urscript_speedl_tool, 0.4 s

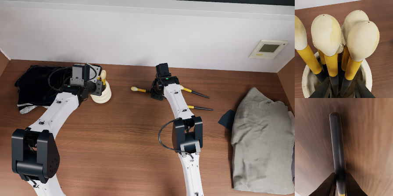R 51 882 511, -27 90 34, -23 28 -93, 11. L -220 767 484, 14 76 64, 98 0 -21, 27. Camera 903, 2 88 47, 100 -2 0

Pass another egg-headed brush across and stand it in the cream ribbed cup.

speedl(in_tool([-0.006, -0.005, -0.017, 0.01, -0.01, 0.00]), a=5) # right
rq_move(255) # right
speedl(in_tool([0.023, 0.003, -0.097, -0.06, 0.10, -0.10]), a=5) # left
rq_move(178) # left
